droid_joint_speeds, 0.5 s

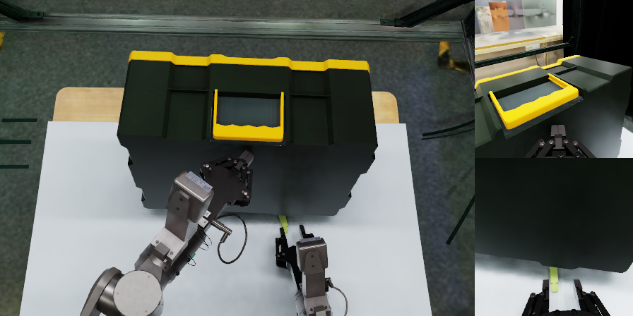R joints -31 9 -18 -98 0 3 -14, 352 -135 34, 88 11 -47, 13 -99 0, 32. L joints 16 8 29 -121 3 20 -7, 415 -34 289, 80 -60 -11, -60 -80 1, 0. Camera 145 4 978, 36 -3 -93, -1 -100 3

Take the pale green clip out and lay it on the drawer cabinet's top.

[0.08, 0.04, -0.08, 0.06, 0.05, 0.00, -0.07, 0.58, -0.11, 0.01, 0.01, 0.03, -0.07, 0.06, 0.03, 1.00]
